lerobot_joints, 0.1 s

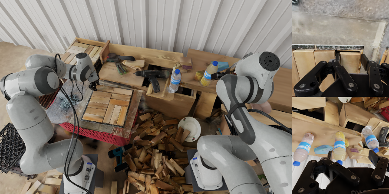R joints -5 -63 -6 -161 -2 126 -6, 348 -441 398, 47 0 -88, 1 100 0, 87. L joints 15 32 -18 -117 18 146 89, 589 344 28, 0 -1 -100, 97 -24 0, 54. Camera -173 -32 1104, 52 -1 -86, -4 -100 -2
{"right_j1.pos": -4.9, "right_j2.pos": -63.3, "right_j3.pos": -5.9, "right_j4.pos": -160.9, "right_j5.pos": -1.9, "right_j6.pos": 125.7, "right_j7.pos": -6.2, "right_grip.pos": 100, "left_j1.pos": 15.2, "left_j2.pos": 32.1, "left_j3.pos": -18.5, "left_j4.pos": -117.1, "left_j5.pos": 17.6, "left_j6.pos": 146.4, "left_j7.pos": 89.5, "left_grip.pos": 61}

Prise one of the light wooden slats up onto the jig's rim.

{"right_j1.pos": -4.9, "right_j2.pos": -63.3, "right_j3.pos": -5.9, "right_j4.pos": -160.9, "right_j5.pos": -1.9, "right_j6.pos": 125.7, "right_j7.pos": -6.2, "right_grip.pos": 100, "left_j1.pos": 15.2, "left_j2.pos": 32.1, "left_j3.pos": -18.5, "left_j4.pos": -117.1, "left_j5.pos": 17.7, "left_j6.pos": 146.4, "left_j7.pos": 89.5, "left_grip.pos": 57}
